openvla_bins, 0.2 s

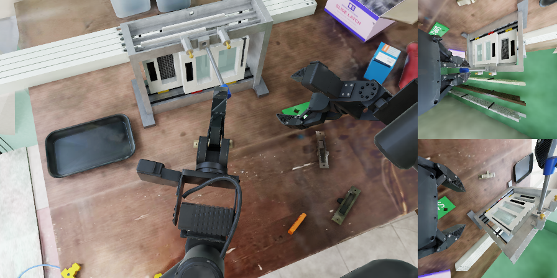R 186 -107 810, -52 -13 84, 37 -93 8, 95. L 23 -86 650, 12 -89 45, 0 -45 -89, 16. Camera 783, 0 -45 -89

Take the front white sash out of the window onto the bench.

118 128 124 135 121 146 224 123 149 124 122 117 131 0
